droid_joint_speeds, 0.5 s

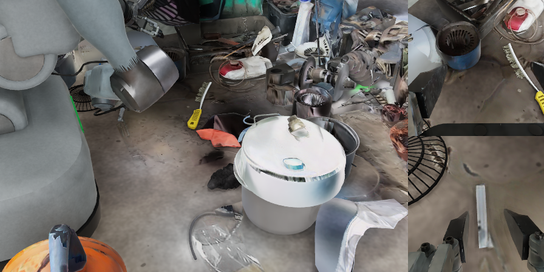R joints -37 84 -76 71 45 -13 22, 199 252 25, 25 63 -73, 93 -38 0, 39. L joints 95 -70 -10 -125 -43 16 -67, 320 290 243, 61 43 -66, 58 -81 0, 86. Camera -50 -1047 904, 30 74 -60, 93 -37 0

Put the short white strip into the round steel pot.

[-0.03, 0.00, 0.04, -0.01, -0.05, -0.01, -0.02, 0.62, 0.00, 0.00, 0.00, 0.00, 0.00, 0.00, 0.00, 0.15]
